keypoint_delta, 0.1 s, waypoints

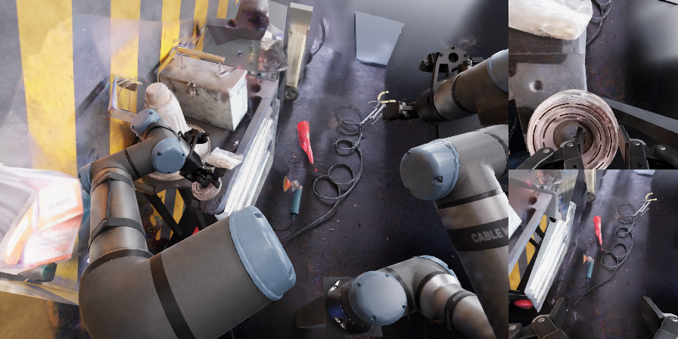R 372 500 453, 1 87 49, 100 0 -3, 88. L -138 791 426, 44 89 -10, 86 -46 -24, 43. Camera 1814, 0 85 52, 100 0 0

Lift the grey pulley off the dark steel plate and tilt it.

L508449516517473503593447481
